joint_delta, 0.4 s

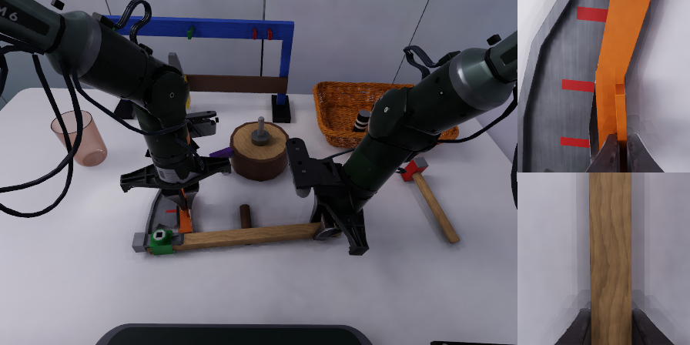R joints 25 108 -41 32 30 -100, 222 -134 21, -7 26 -96, 99 12 -4, 20. L joints -36 113 -62 1 43 -53, 264 95 34, -3 -1 -100, 25 -97 1, 4. Camera -19 -18 439, 65 -3 -76, 0 -100 3

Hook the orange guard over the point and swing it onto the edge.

R500500500500500502480 L525486527503492592496
